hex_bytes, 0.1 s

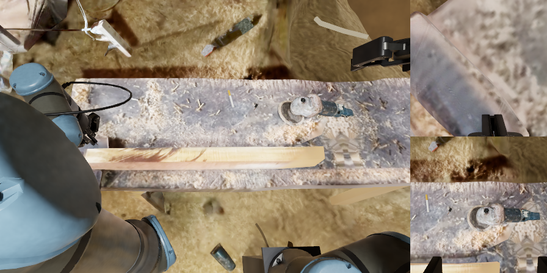R 312 337 296, 1 89 46, 100 -1 -1, 87. L -353 720 315, 0 100 0, 54 0 84, 7. Camera 752, 1 91 42, 100 -1 0

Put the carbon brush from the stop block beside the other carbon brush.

80080080080080080000D7FA80F76F7FE80380AFF7
